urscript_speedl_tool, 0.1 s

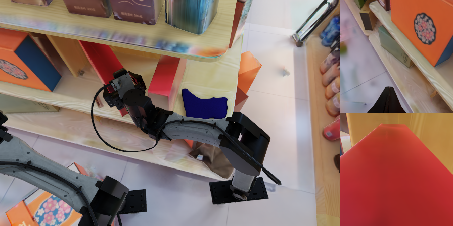R -189 575 432, -53 7 84, 84 -6 54, 91. L -500 459 248, -65 49 58, 67 1 74, 0. Camera 1103, -2 88 47, 100 2 0

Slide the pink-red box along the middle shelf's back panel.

speedl(in_tool([-0.009, -0.005, -0.025, 0.02, -0.24, -0.14]), a=5) # right
rq_move(19) # right
speedl(in_tool([-0.044, 0.067, 0.028, -0.33, 0.00, 0.22]), a=5) # left
rq_move(255) # left
